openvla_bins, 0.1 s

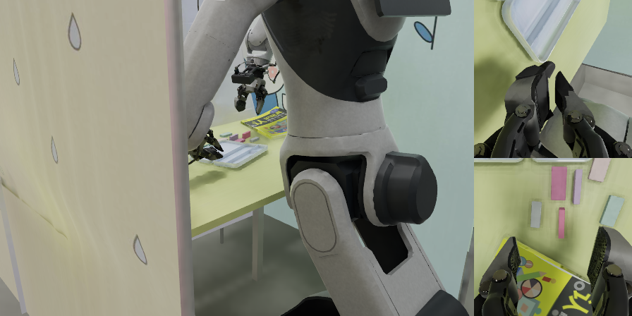R 39 -159 1539, -19 98 2, -86 -17 49, 68. L -50 -21 1262, 69 28 66, 43 -90 -6, 0. Camera 484, 0 -94 -35

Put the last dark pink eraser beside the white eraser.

128 129 128 128 128 128 148 129 128 128 128 128 128 1
